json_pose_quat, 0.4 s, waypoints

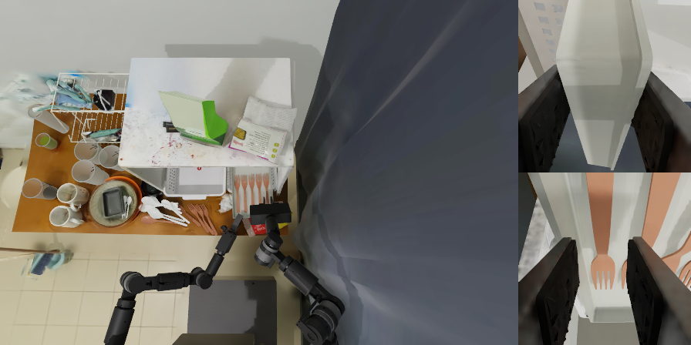R 611 -200 200, 58 4 -82, -6 100 1, 22. L 541 -78 159, 89 -46 1, -1 0 100, 29. Camera 414 -162 1458, 25 0 -97, 0 -100 0
{"right": {"position": [0.611, -0.200, 0.200], "rotation": [0.302, -0.030, 0.953, 0.014], "gripper": 0.022}, "left": {"position": [0.541, -0.078, 0.159], "rotation": [0.607, 0.603, 0.363, 0.369], "gripper": 0.029}}

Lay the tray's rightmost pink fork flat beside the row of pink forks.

{"right": {"position": [0.612, -0.200, 0.200], "rotation": [0.300, -0.029, 0.953, 0.014]}, "left": {"position": [0.537, -0.078, 0.158], "rotation": [0.609, 0.602, 0.362, 0.369], "gripper": 0.000}}
